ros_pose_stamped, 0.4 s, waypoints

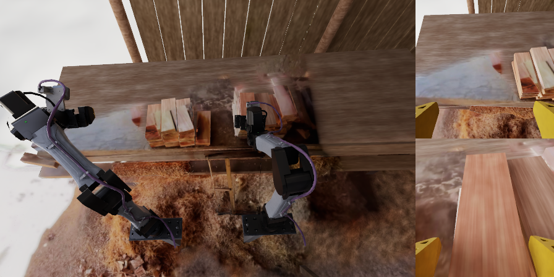R 462 -193 117, 83 -5 -55, -6 -100 1, 85. L 340 463 360, 76 0 -65, 0 -100 0, 93. Camera -129 11 959, 50 -1 -87, -4 -100 -1
right_pose: {position: {x: 0.4625, y: -0.1933, z: 0.1170}, orientation: {x: 0.881, y: -0.023, z: 0.472, w: 0.018}}
right_gripper: {position: 0.0847}
left_pose: {position: {x: 0.3397, y: 0.4627, z: 0.3599}, orientation: {x: 0.907, y: 0.001, z: 0.421, w: 0.001}}
left_gripper: {position: 0.0930}

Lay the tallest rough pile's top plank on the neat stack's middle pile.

right_pose: {position: {x: 0.4756, y: -0.1953, z: 0.1077}, orientation: {x: 0.873, y: -0.020, z: 0.487, w: 0.014}}
right_gripper: {position: 0.0840}
